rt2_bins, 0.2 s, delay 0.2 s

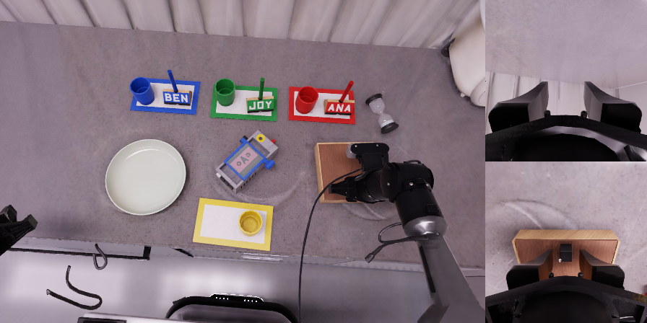R 359 -286 57, 18 1 -98, -7 100 0, 35. L 232 424 191, 68 36 -64, -47 88 0, 39. Camera 152 -26 762, 35 1 -94, 5 -100 1

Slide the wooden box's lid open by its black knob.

0 128 129 129 127 128 129 255 128 128 128 128 128 128 135
